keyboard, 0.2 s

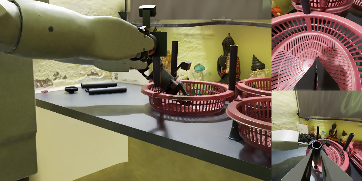R 57 72 1054, 27 7 96, 96 -3 -27, 21. L 174 271 1162, 71 65 -27, -36 -1 -93, 0. Camera 293, 0 19 98, 100 0 0

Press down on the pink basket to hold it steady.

R> a1 r1 w1 x21 L> a1 f3
